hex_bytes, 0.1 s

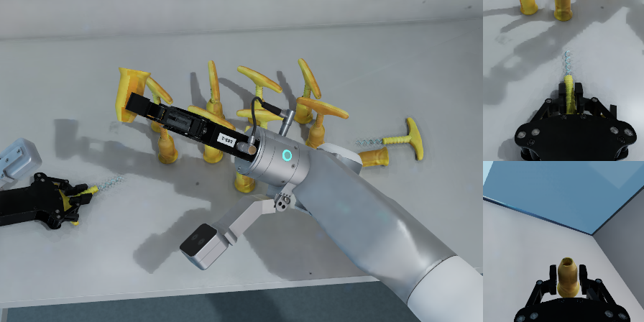R -100 515 381, -83 -55 4, 42 -67 -61, 28. L -238 857 462, 76 47 44, 50 0 -87, 10. Camera 870, 1 85 52, 100 -1 0

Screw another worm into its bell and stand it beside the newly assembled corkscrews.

7FD804805800800800FFF7FB7FE803800800800FFF
